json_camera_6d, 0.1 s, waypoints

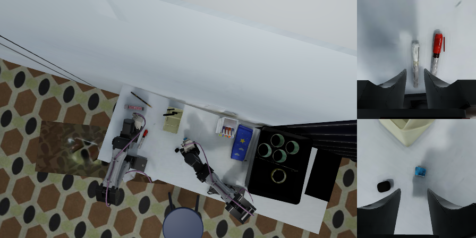R 52 163 1402, -37 -62 69, 87 -49 3, 46. L -260 88 1393, 13 -25 96, 92 38 -2, 30. Camera 1471, -1 -6 -100
{"right": {"position": [0.052, 0.163, 1.402], "rotation": [-0.323, -0.614, -0.720, 0.872, -0.489, 0.026], "gripper": 0.046}, "left": {"position": [-0.260, 0.088, 1.393], "rotation": [0.361, -0.889, -0.283, 0.924, 0.381, -0.020], "gripper": 0.030}}

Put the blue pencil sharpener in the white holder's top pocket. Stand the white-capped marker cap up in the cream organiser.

{"right": {"position": [0.061, 0.165, 1.405], "rotation": [-0.248, -0.625, -0.740, 0.924, -0.381, 0.012], "gripper": 0.046}, "left": {"position": [-0.259, 0.088, 1.393], "rotation": [0.359, -0.886, -0.293, 0.923, 0.383, -0.025], "gripper": 0.030}}
